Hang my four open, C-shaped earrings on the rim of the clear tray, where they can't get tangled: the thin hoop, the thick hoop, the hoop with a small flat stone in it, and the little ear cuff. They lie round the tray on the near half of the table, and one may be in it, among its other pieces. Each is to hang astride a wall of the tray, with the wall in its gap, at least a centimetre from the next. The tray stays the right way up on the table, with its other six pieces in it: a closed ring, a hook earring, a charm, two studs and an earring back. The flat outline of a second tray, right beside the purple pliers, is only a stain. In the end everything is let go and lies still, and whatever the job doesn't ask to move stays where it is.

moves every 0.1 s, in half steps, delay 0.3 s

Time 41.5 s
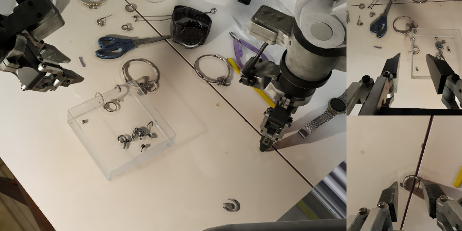C555 R573672359507600495548501588034e603519335 L491644361558569544562498422036e409561256

R504504502
R504504502
R500500500
hold
R500498500
R501496499
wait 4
R503502503
R503504506
R503502506500500500484
R503502503500500500484
R501500501500500500488
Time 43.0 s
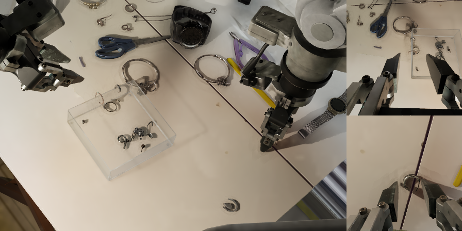C555 R573672359507600495548501588034e603519335 L491644361558569544562498422036e409561256

R501500501500500500495
R501500501500500500495
R501500501500500500495
R501500501500500500505
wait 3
R500492500
R500484500
R500472500
R499464499
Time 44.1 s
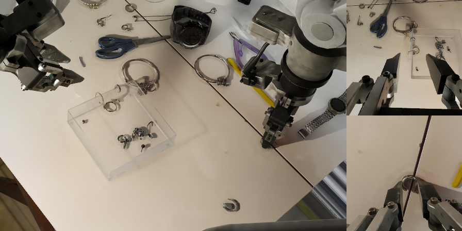C555 R573672359507600495548501588023e604518335 L491644361558569544562498422036e409561256

R487466495494490511500
R478472494488478522500
R463478491485478528500
R449480490485478528500e518502499
R444484487488476528500e508506503
